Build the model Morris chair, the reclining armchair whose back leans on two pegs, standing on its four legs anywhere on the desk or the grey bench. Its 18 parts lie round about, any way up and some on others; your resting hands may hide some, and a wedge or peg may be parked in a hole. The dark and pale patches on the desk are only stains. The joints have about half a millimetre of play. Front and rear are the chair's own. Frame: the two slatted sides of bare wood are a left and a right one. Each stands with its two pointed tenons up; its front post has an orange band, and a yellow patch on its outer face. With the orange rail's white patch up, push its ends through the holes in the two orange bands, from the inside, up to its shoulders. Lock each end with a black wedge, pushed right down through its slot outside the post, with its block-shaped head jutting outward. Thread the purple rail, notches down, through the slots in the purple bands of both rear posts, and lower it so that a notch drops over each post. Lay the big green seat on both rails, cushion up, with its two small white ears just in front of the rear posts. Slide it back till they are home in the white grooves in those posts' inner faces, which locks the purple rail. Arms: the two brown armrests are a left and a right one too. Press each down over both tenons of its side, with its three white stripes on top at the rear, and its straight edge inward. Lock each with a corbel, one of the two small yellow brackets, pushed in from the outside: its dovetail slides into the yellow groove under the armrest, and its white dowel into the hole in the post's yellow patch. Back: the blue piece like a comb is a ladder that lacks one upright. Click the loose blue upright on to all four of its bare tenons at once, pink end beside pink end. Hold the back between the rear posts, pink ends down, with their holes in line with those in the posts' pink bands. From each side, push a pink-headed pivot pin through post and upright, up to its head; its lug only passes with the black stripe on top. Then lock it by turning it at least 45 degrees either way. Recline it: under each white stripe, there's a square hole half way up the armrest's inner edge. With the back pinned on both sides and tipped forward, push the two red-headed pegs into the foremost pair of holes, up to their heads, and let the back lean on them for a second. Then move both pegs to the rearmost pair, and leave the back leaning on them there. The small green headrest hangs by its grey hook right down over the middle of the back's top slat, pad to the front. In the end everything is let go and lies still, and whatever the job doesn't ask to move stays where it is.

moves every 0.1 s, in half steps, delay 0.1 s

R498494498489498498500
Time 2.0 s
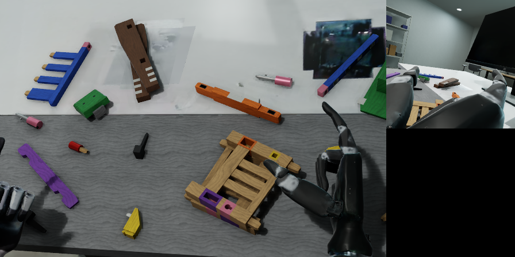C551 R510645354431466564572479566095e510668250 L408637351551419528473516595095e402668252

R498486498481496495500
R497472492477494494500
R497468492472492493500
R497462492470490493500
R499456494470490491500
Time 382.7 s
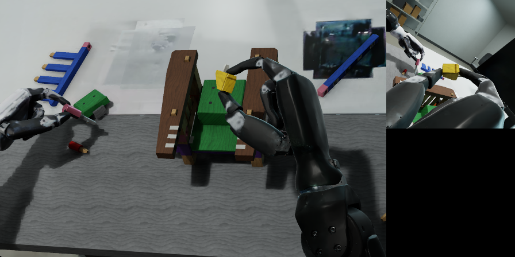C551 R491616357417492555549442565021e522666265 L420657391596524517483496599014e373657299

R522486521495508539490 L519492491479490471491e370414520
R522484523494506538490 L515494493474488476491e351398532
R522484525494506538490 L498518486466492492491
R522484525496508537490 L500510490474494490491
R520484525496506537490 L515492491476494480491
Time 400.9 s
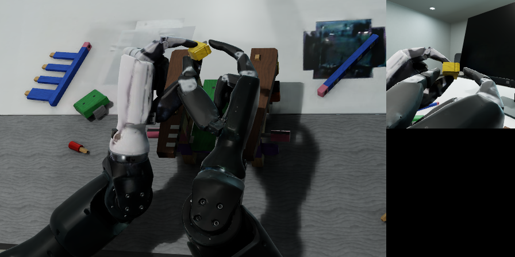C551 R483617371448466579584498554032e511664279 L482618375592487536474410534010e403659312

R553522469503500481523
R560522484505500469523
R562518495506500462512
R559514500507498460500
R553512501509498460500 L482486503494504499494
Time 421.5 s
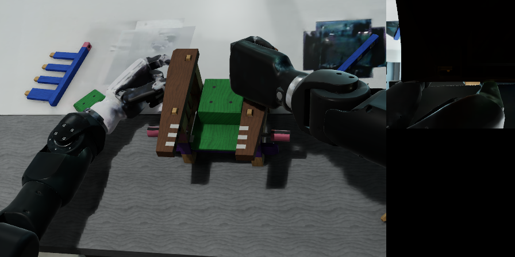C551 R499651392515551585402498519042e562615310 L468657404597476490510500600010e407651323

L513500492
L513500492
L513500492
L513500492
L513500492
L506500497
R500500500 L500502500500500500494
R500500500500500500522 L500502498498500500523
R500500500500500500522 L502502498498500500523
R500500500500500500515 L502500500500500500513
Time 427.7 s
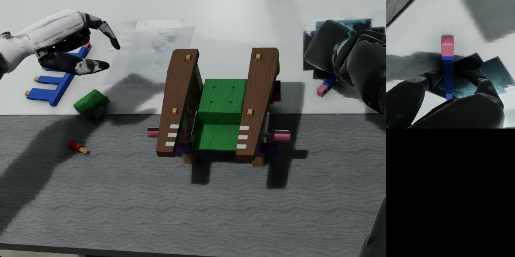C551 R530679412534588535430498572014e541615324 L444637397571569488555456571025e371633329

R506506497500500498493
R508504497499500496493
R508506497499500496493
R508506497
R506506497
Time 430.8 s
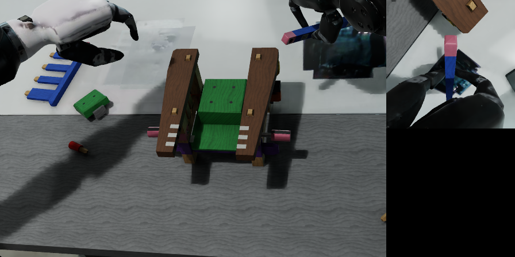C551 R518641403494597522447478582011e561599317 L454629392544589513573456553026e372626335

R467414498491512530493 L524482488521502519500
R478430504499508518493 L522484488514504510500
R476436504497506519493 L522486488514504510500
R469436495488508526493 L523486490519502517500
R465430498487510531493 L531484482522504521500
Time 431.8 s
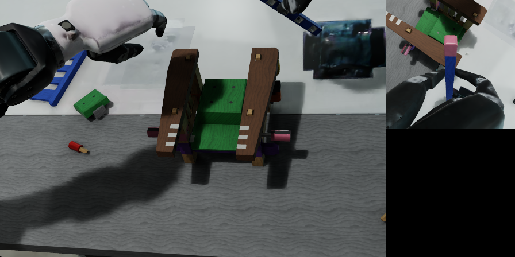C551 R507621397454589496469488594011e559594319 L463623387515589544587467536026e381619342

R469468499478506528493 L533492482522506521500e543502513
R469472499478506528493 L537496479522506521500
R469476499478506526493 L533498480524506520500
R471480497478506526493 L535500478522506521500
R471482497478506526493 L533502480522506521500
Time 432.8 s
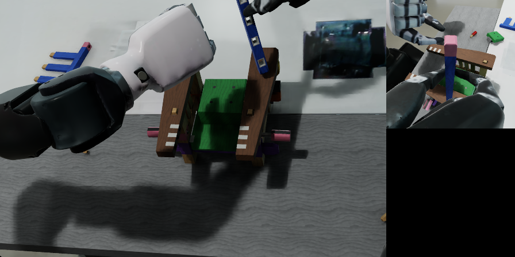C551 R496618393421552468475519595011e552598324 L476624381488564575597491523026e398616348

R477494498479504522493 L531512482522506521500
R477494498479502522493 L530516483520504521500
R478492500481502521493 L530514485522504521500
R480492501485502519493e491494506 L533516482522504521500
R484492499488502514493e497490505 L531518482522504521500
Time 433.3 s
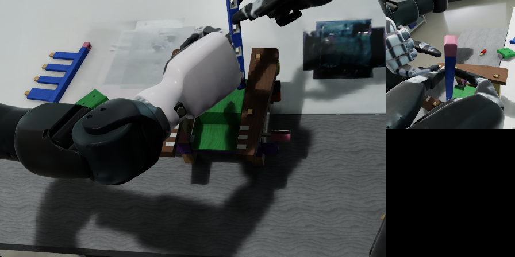C551 R492618391413529461470532590011e548602325 L482626378479545587598505521026e407616348

R492498503493502505493 L531520480522504521500
R493486505 L529520481522504521500
R495486507 L531520482520504521500
R493484505 L528518487520504521500
R493484505e503476504 L525518490519504519500
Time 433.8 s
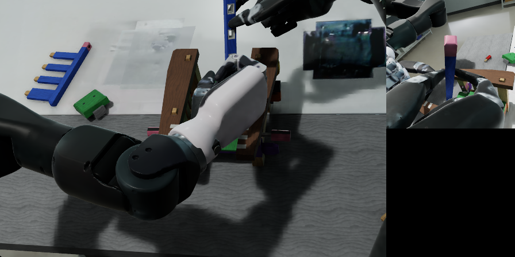C551 R491620390411523460470536588011e548602325 L488631374475523594596519521026e416617347

R495484505e505474503 L519516503516504513500
R501488508503502495493 L512514510512504510500
R501484506 L506508509507502507500e507486505
R499492504 L502504510e503484506
L500498512
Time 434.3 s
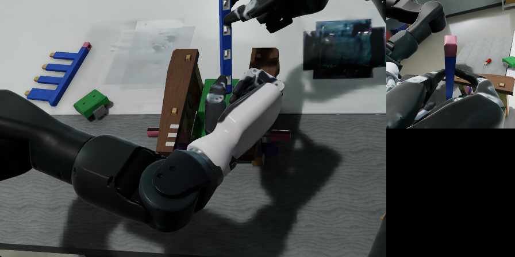C551 R490618391411522460469535588011e548599326 L491634375475510596594526521026e420617347

L498500514
Re504482501 L496502515
Re506480501 L494502515
R504502501 L496502513
L497500507
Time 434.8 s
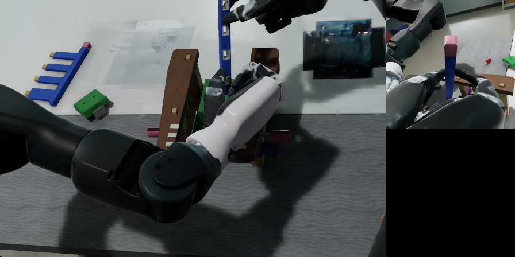C551 R490618391411522460469536588011e548597326 L490634379475510596594527521026e419615348

hold
hold
hold
hold
hold
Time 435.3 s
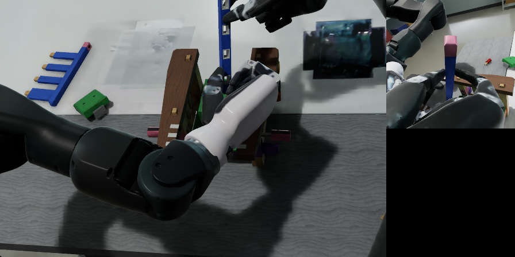C551 R490618391411522460469535588011e548596326 L490634379475510596594527522026e418615348

hold
L497502507498498500500
L492504512498496498500
L490504514
L490504512498496498500
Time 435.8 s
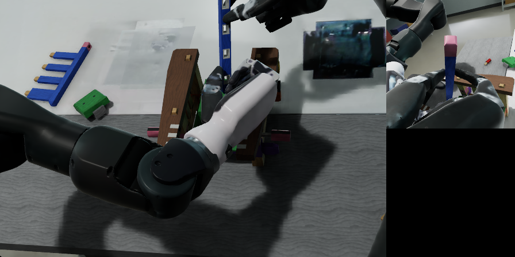C551 R490618391411522460469535588011e548596326 L489634380475510596594526522026e418615348

L492502512
L494502513
L494502513
L495502507500498500472
L498502502500498500472
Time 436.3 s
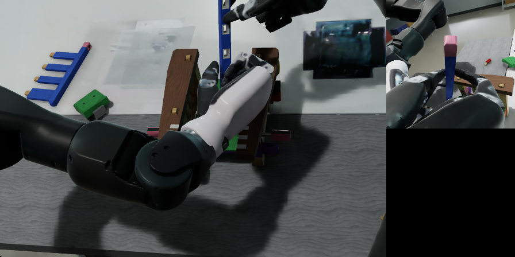C551 R490618391411522460469535588011e548596326 L488634383473511596594526523019e416614348

L500502500500500500493
L500502500500500500492
L498502500500500500492
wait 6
R500500500500500500522
R500500500500500500522
R500500500500500500512
hold
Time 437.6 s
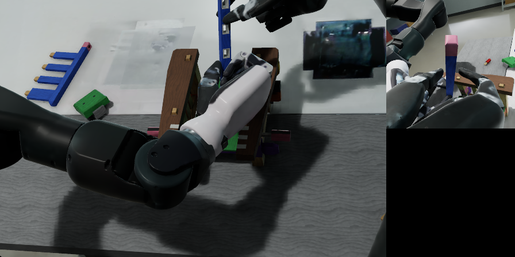C551 R490618391411522460469535588022e548596326 L488634383473511596594526523013e416614348

hold
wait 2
R523494506
R547488514
R564488509504502497505
R569488500505502495505
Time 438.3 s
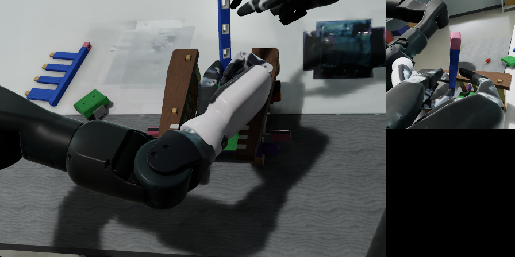C551 R496616392410521461469535589023e548595326 L488634383473511596594526523013e416614348

R558494494505500495500
R542498495514502485500
R524502488523500478500
R517498483528498475500
R519498482530498473500
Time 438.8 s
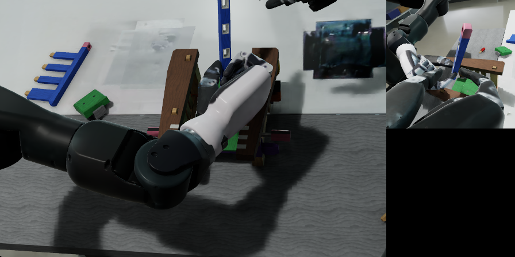C551 R505614391413535464473526593024e554591323 L488634383473511596594526523013e416614348

R517500483528498473500e545468466 L502500487494506499492
R515500481528496475500 L503498473487514498492
R515498483528496473500 L505498459482522499492
R513496484528498475500 L504496451479524497492
R511496484528498475500 L507492444479526497492
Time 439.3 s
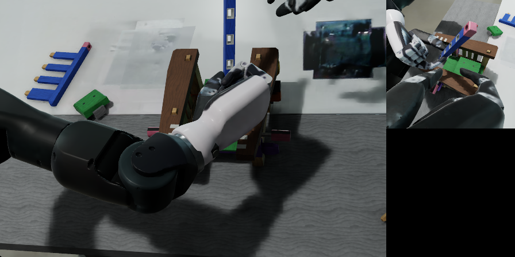C551 R507614388425561476475508597024e564585315 L489635377484520597596526510013e413613349

R513498484526498473500 L508494442477528498492
R513498484526500473500 L508496440477528498492e479466510
R511496484528500475500 L508498442478526500492e483466509
R511498484528498475500 L513502443478526500492
R513500484528498475500 L512510441474526500492
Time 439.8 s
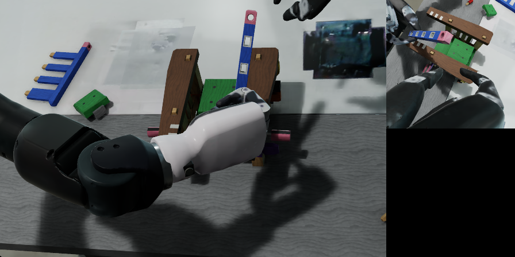C551 R509613385441580494474488596024e571580309 L492635361507540591595524482013e408608351

R511500484526498475500 L513520445470522503492
R511500484526498473500 L516528451470518503492
R512498486528500473500 L521536458470516503492
R509498484528498475500 L520544464466512504492
R507500483526498475500 L519552470465506506492
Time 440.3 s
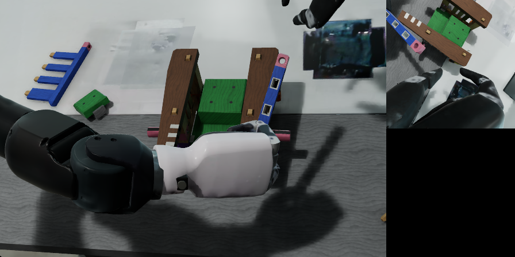C551 R511613382461591515468471590024e574577304 L496642349522563575590518459013e407607351

R509500484526500475500 L520556476465504506492e515514495
R507500485528498475500 L523560480463500506492e517516495
R507500485528498475500 L520564486463496506492
R507502485526498475500 L521566490465494506492
R509498484526500473500 L521568490463492506492
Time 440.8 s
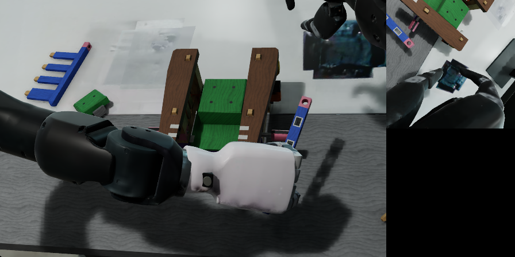C551 R513613379479590537459457580024e575572301 L502656344519583552589508454013e410612350

R510490486529504471500e336266550 L519564491464492504492
R513474492538504463500e296286567 L519558493468492503492
R519466495536502463500 L509538494480494503492e515506495
R533458501532498464500 L507532495486496502492e514502498
R523462502522494472500 L505518495492498501492
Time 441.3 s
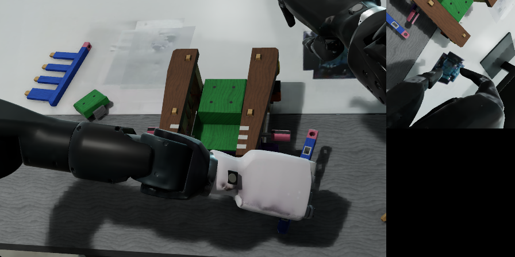C551 R513616375489585551453451573024e558546308 L505669342514594531591500459013e413618347

R500478502508496488500 L502508500
R498496500 L501502496
L501502494
L501500496
L501500496
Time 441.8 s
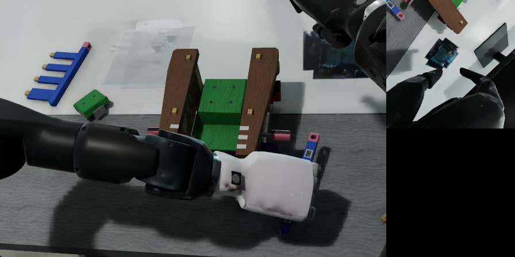C551 R515612376495583556448450569024e550539308 L506671343513595530592500460013e414618347

hold
hold
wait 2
L502516500498500500492
L502528500496500501492
L500528500
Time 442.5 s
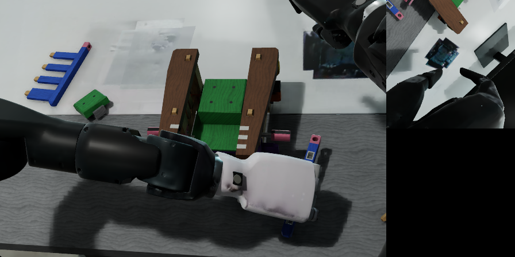C551 R515612376495583556447450569024e550539309 L506672342514595528592499460013e415619347

L500524498496500501492
L502520498
L502520500e508498501
L502520498498500500492e508496501
L500518500
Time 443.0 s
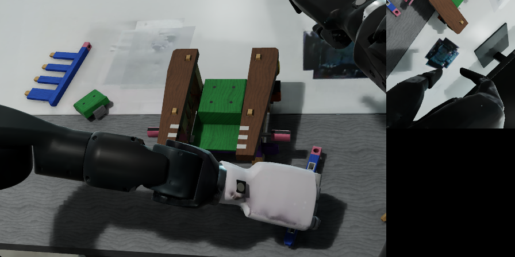C551 R515612376495583556447450569024e550539309 L506678341513596525592498460013e416621346

L503510504
L500508502
L500510500
L500508502500500500523
L500506502500500500523
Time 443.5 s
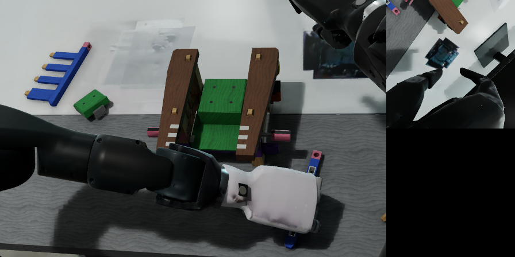C551 R515612376495583556447450569024e550539309 L507680342513596524592498460014e417621346

L500502500500500500513
L500502500500500500505
hold
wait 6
L493474495
L487448494502500498500
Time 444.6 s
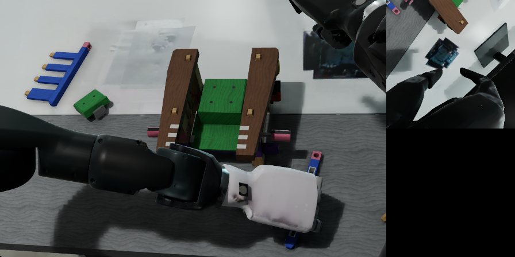C551 R515612376495583556447450569024e550539309 L507680341513596524592497460025e416621346

L479432495501502494509
L471426509503502491509
L462430513504502489505
L460430513504502489500
L450422515504500487500
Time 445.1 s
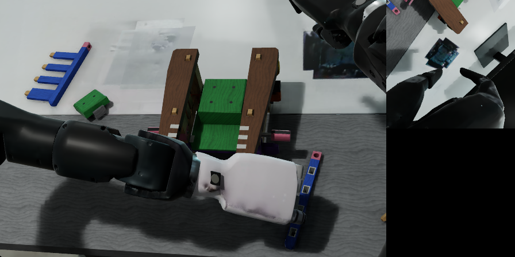C551 R515612376495583556447450569024e550539309 L501666339519595524590492458031e407615348

L442412516506498485500
L431410522507496485500
L424410527510494486500
L425430533508488488500
L431450536507486491500
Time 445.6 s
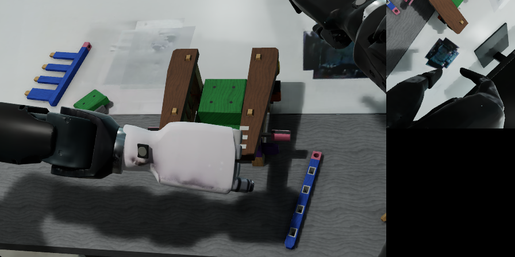C551 R515612376495583556447450569024e550539309 L486647343530591530590484459031e388606349

L437464535507486495500
L436478539506484497500
L434488544502480498500
L435494546502478498500
L434494544502478500500
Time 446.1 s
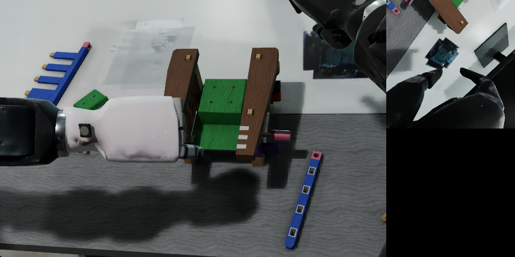C551 R515612376495583556447450569024e550539309 L471641353528589537594482471031e372601344

L434496544502478502500
L435496548502478500500
L435498548502478500500
L433498548502476502500
L435498546502478502500
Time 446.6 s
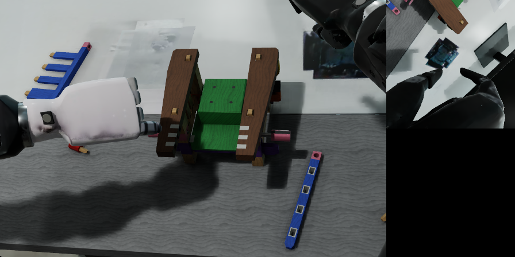C551 R515612376495583556447450569025e550539309 L456641363521588542598483488031e360599338

L436496543502478502500
L435496546502476502500
L437496545502478502500
L435496546500478500500
L435496546500476500500
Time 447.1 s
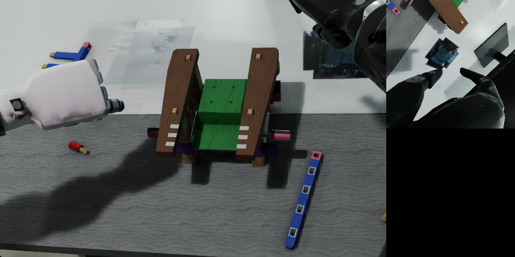C551 R515612376495583556447450569025e550539309 L441641374511587547599484505031e352596332

L435496546502476500500
L436498543500476500500
L434498544500476500500
L436496543500478500500e480504479
L436498543500476498500e482508479
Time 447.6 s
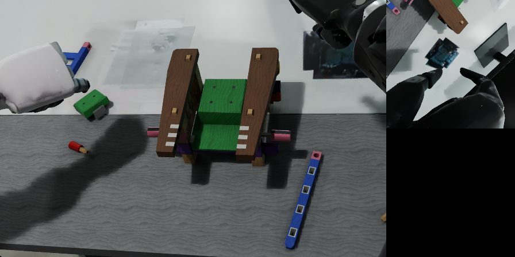C551 R515612376495583556447450569025e550539309 L426641385502587549596484524031e347594327

L436502543497476496500
L436504541496476499500
L441510545495474497500
L447516548493474493500
L453522543493476493500
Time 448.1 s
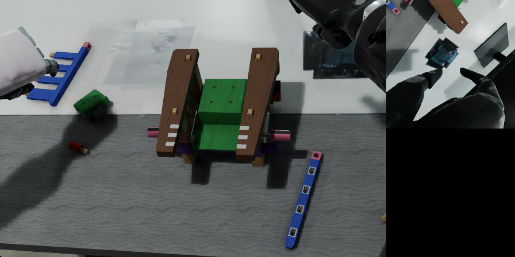C551 R515612376495583556447450569025e550539309 L411643396493588546588484544031e345596324

L461530543491478493500
L465538543488478490500
L472534537488480492500e514532510
L474538537486480492500
L474546539484476489500
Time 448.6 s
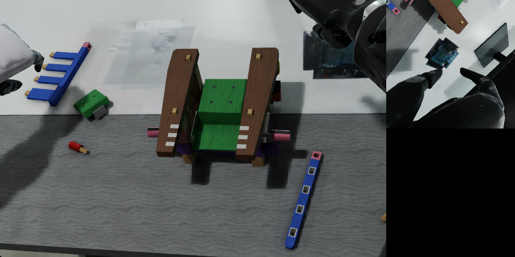C551 R515612376495583556447450569025e550539309 L400651407491592537577483562031e348601326

L479538532488480490500
L481538532486480490500
L478544536484476489500
L485532529488482492500
L489530528486482490500
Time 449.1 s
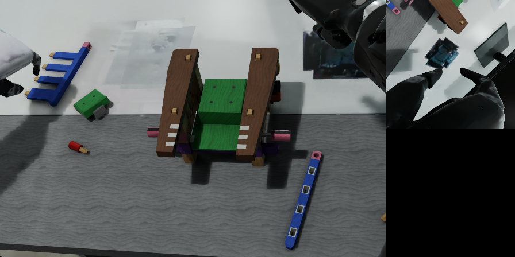C551 R515612376495583556447450569025e550539309 L393662415492597524562486577031e354607330

L487532533484480487500
L490520526490484491500
L498512525492484491500
L498512523488482488500
L496512523488484490500
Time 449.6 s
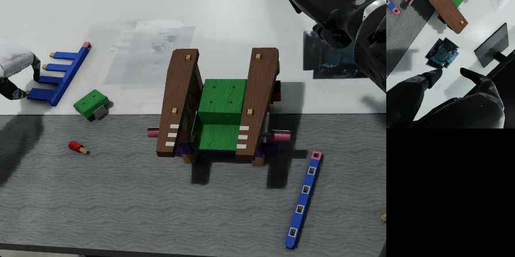C551 R515612376495583556447450569025e550539309 L390670420497599511548492587031e360611334

L503500516495492493500
L506498513497494492500
L502500514495492493500
L500502514493490493500
L502498514495492495500
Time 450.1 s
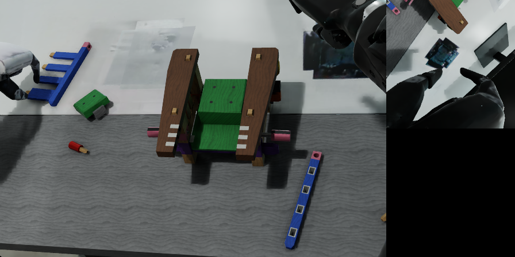C551 R515612376495583556447450569025e550539309 L388674422502600504540496592031e366613337

L504498513497492494500
L504500513495492493500
L504500511495494493500
L506492511
L507490507
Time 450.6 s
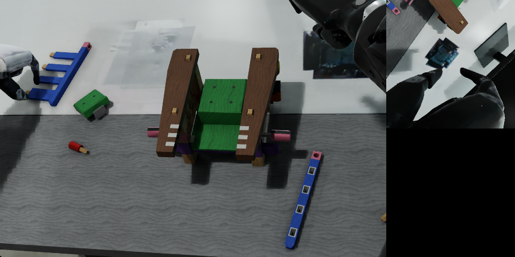C551 R515612376495583556447450569025e550539309 L387677424505600499533499594032e370614340

L507488505
L507490505
L505490505
L507490505
L505492503
L502496502
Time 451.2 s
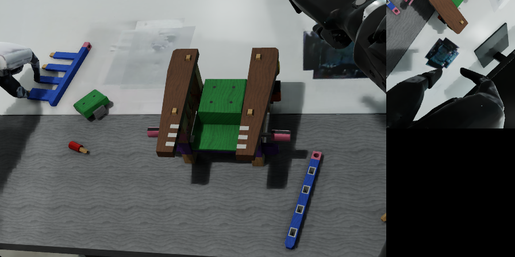C551 R515612376495583556447450569025e550539309 L387676425506600499533499594032e371614340

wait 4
L502508498
L501516496
L503522495
L501524496500500502500
L499520494
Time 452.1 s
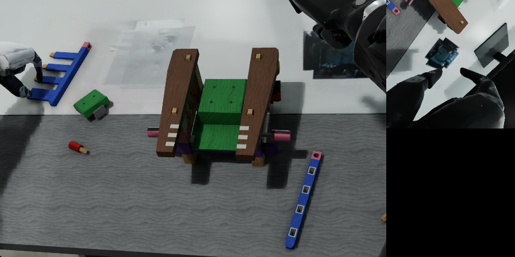C551 R515612376495583556447450569025e550539309 L389676425507600500533498594032e372614341

L499518494
L497520496
L497520496
L497518496498500502494
L497514496498500502494
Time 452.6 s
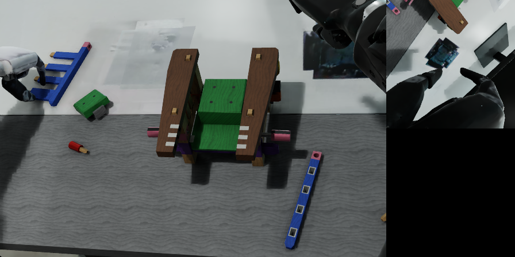C551 R515612376495583556447450569025e550539309 L389679425507600500533497594032e373616340

L497510496500500502470
L497508496500500502472
L495508497500500502481
L495506497500500502481
L495506497501500504481
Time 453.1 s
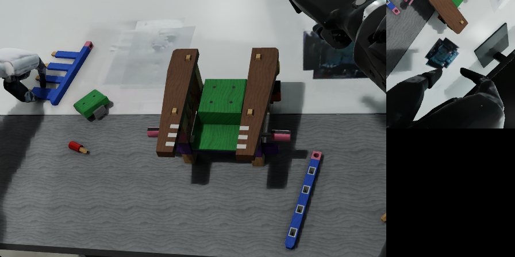C551 R515612376495583556447450569025e550539309 L389680425507600500533498594024e373616341

L495506497
L495506497
L496506499
L496506499
L497506496
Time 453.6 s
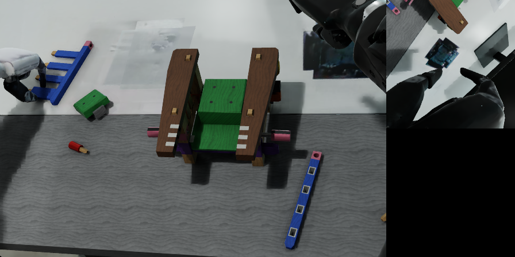C551 R515612376495583556447450569025e550539309 L389680425507600501533497594024e373617340

L497504496
L497504496
L498504498
R501504504500498500500 L504476497498500498490
R500506510500496502500 L510448496
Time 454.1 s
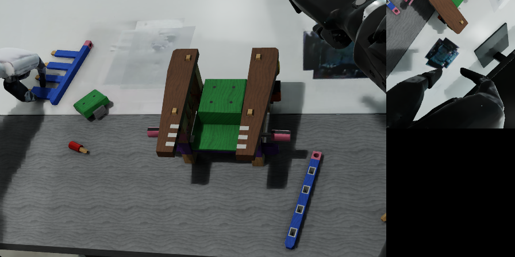C551 R515612376495583556447450569025e551540309 L389680425506600501533497594024e372616340

R500508512501494504500e532528499 L531434489498504486490
R500512510501494504500e540534495 L548430484498508476490
R507510507 L543440489499508480490
R509510507501500504500 L544448484497508480490
R501508508e526526498 L555446478494510475490
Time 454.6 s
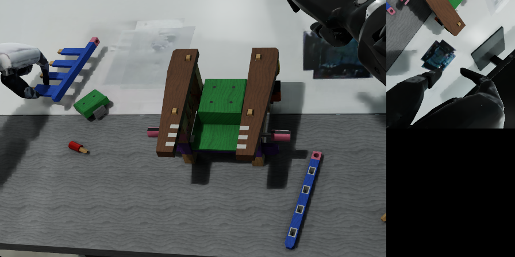C551 R515614378491582557445449566025e555544309 L396672418515599493537501593024e366613338

R501508508501498504500e528528495 L555448480496510476490
R508510509501498506500 L553450479496510476490
R508512509 L559446476496512474490
R503510508501498504500 L553450477496512478490
R499508506501496504500e522526496 L553450477496512476490
